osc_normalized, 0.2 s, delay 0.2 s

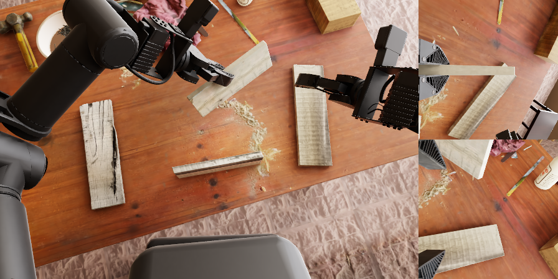R 472 -237 149, 46 34 -82, -13 -89 -44, 108. L 501 -31 155, 11 -63 -77, -80 -52 31, 14. Camera 150 -1 868, 27 2 -96, 0 -100 -2

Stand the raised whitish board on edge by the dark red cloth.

[0.034, -0.053, -0.106, -0.182, 0.053, 0.069, -1.00, 0.099, 0.097, -0.058, 0.092, -0.099, -0.163, 1.00]
